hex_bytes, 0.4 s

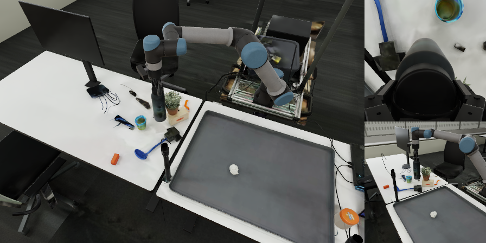R -136 826 917, 0 100 0, -49 1 87, 58. Camera 1138, 0 77 64, 100 0 0

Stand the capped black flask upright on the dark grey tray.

52547E80D800800800C9A
